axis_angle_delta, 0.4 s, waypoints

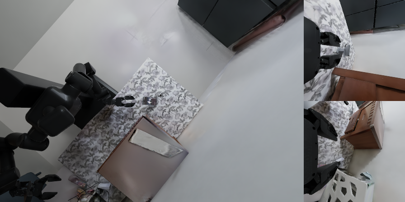R 268 -452 434, 75 29 -59, 36 -93 1, 82. L 284 319 117, 75 63 -21, 64 -77 0, 30. Camera 463 351 1589, -3 5 -100, 81 59 0

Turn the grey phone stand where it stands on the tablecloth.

left position: 2.0 -0.2 -6.5; rotation: 0.06 -0.07 1.00 7.7
